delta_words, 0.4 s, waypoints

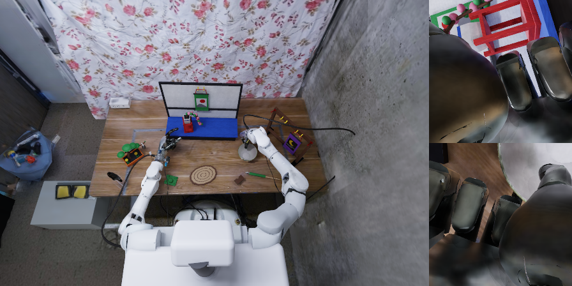R 223 1333 713, 7 96 -28, 5 -28 -96, 31, tips 1 -151 239, 2 -190 240, 9 -149 145, 31 -152 139, 49 -153 126. L -200 1230 725, 89 -23 40, -26 47 85, 95, tips -45 120 228, -48 232 224, -17 158 128, 3 162 122, 21 171 111. Camera 1379, 1 88 48, 100 -1 0

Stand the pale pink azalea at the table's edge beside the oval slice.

R left 3 up 47 away 15 tipaway 0 open 3i500500500
